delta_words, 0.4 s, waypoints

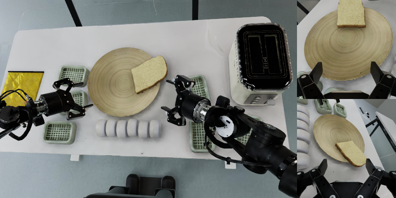R -51 717 260, -66 53 54, 26 -51 82, 87. L -344 766 292, 63 64 44, 40 22 -89, 87. Camera 863, -14 94 32, 99 15 0

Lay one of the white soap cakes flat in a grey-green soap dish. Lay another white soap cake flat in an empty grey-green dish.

R left 23 down 72 near 97 tipnear 19 ccw 10 tipright 3 L right 17 down 24 near 121 tipnear 1 cw 28 tipleft 4
